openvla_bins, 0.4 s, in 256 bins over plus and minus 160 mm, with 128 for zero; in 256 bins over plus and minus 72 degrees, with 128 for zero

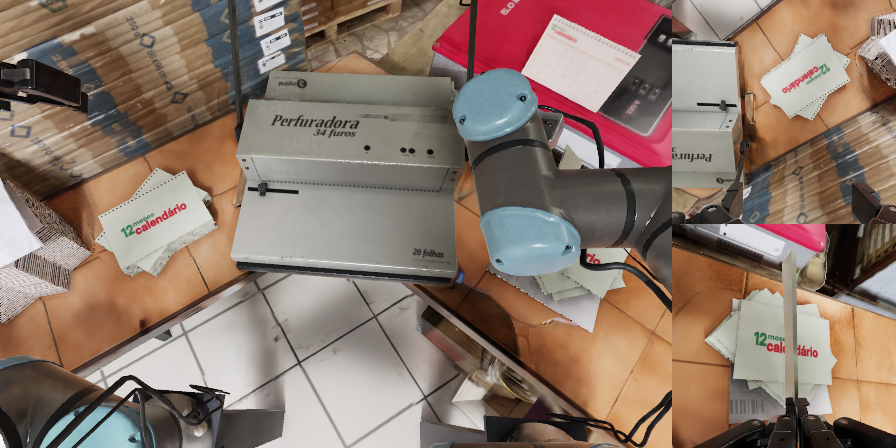R 322 -5 620, 55 37 75, 70 29 -66, 3. L -337 -141 463, 4 -4 100, -100 -3 4, 87. Camera 768, -4 -42 -91

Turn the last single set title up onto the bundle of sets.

164 140 148 112 141 76 0 128 128 128 128 128 128 254
